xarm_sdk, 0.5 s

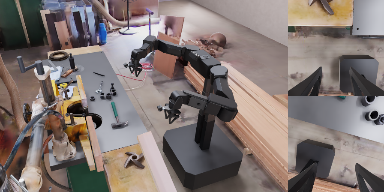R 602 -222 245, 13 4 -99, 26 -97 0, 68. L 574 378 227, 26 -1 -97, 0 -100 1, 50. Base. Camera 1141 1479 1249, -28 -78 -56, -94 34 0
right.set_servo_cartesian([601.9, -221.9, 245.2, -179.9, -7.9, 14.9])
right.set_gripper_position(579)
left.set_servo_cartesian([574.0, 378.2, 227.2, 179.6, -14.9, 0.3])
left.set_gripper_position(427)
base.move(0.0, 0.0, 0.0)

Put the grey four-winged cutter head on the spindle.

right.set_servo_cartesian([601.8, -221.9, 245.2, -179.9, -7.8, 14.9])
right.set_gripper_position(572)
left.set_servo_cartesian([574.0, 378.2, 227.3, 179.5, -14.9, 0.2])
left.set_gripper_position(420)
base.move(24.3, -5.7, 0.0)
